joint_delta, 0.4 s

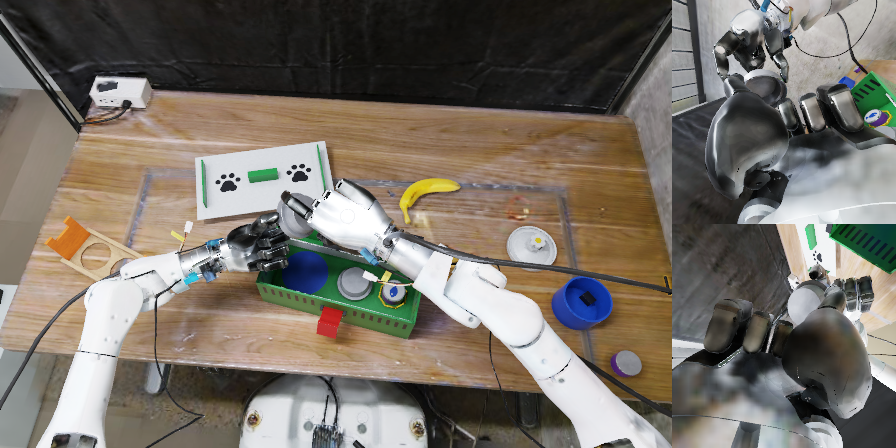R joints -39 -46 -24 -131 -57 17 11, 493 54 331, 55 43 -71, -42 -60 -68, 80, tips -38 -117 241, -36 -211 242, -7 -144 142, 13 -146 137, 32 -150 128. L joints 52 32 4 -96 -68 49 -42, 488 83 306, -10 -71 70, 35 -68 -64, 74, tips -42 128 234, -45 219 234, -12 153 144, 5 159 133, 24 162 123. Camera 111 -8 1038, 46 2 -89, 5 -100 0

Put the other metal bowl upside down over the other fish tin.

R508513483522486502490499t500500500i500500500 L500500500500500500500456t500500500i500499500
